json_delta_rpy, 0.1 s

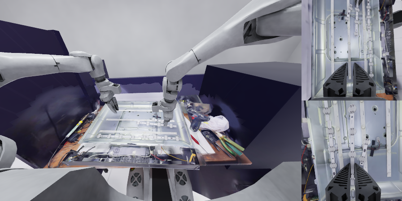R 211 -62 99, 19 2 -98, 97 -14 18, 13. L 278 299 196, 9 -9 -99, -99 10 -10, 24. Base. Camera -236 26 565, 87 2 -50, -1 -100 -5

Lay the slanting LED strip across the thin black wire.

{"right": {"position": {"x": -1.4, "y": -3.7, "z": -1.2}, "rotation": {"roll": -0.6, "pitch": 0.4, "yaw": 1.1}, "grip": 0.08}, "left": {"grip": 0.19}}
